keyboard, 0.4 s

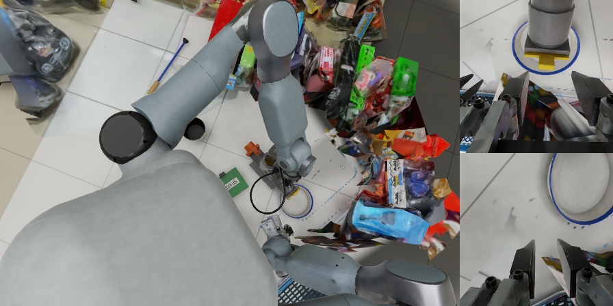R 227 1052 -145, 29 95 14, 85 -32 41, 22. L 252 959 30, 22 94 -27, 69 5 72, 41. Camera 1191, 0 99 16, 100 0 0

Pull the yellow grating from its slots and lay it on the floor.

L> d8 f12 s11 i1 e3 l1 x1
